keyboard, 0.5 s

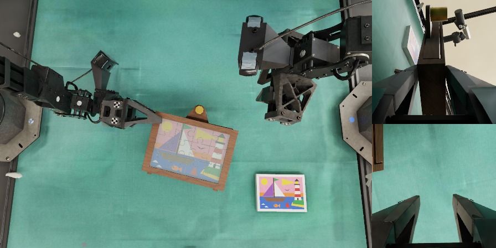R 141 500 165, -32 95 2, 17 4 98, 31. L -62 563 122, 99 0 -16, -4 -97 -24, 24. Camera 664, 0 98 19, 100 0 0

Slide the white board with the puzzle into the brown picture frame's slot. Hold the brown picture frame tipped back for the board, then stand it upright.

R> d1 r1 w1 L> a8 r14 s35 i18 l4 x24
